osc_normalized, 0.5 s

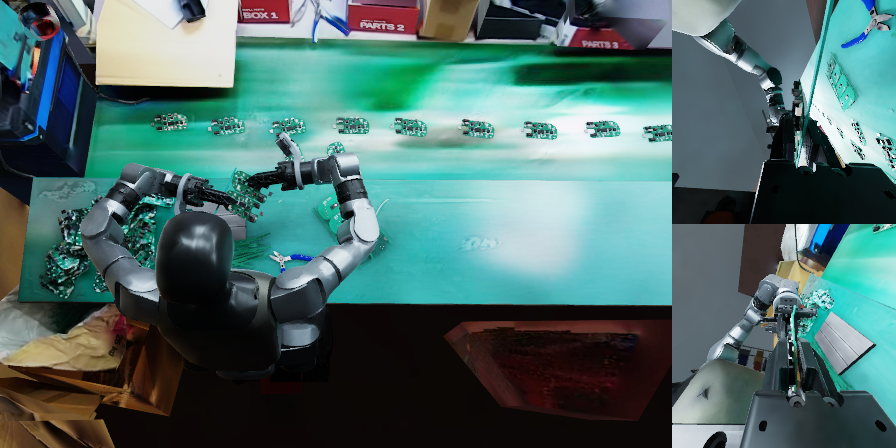R 273 -31 173, -9 99 -13, 38 -9 -92, 8. L 232 13 152, -27 -96 0, 32 -9 -94, 7. Camera -197 -206 1360, 30 0 -95, -1 -100 0

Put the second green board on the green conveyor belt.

[0.017, -0.013, 0.042, -0.087, -0.175, -0.017, 1.00, -0.020, 0.027, -0.020, 0.059, 0.128, 0.022, 1.00]
